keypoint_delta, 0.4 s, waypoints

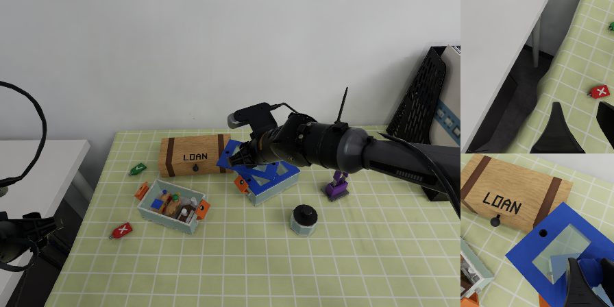R 32 443 403, -26 77 58, 91 0 41, 24. L -347 401 194, -23 81 54, 92 0 40, 37. Camera 567, -2 74 67, 100 3 0

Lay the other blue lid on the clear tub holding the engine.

R349498437511498509489498499 L500500500504500502496500498
